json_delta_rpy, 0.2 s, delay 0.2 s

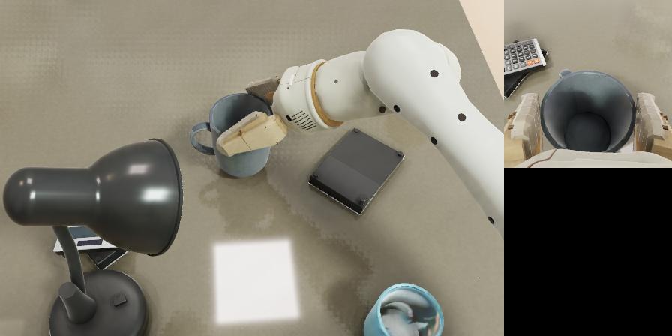R 658 5 115, 36 73 -57, 89 -45 -1, 102. Camera 159 32 671, 59 -6 -81, -10 -100 0

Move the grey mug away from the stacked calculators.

{"arm": {"position": {"x": 0.9, "y": 0.3, "z": -0.2}, "rotation": {"roll": -0.1, "pitch": -0.1, "yaw": -0.1}, "grip": 0.37}}
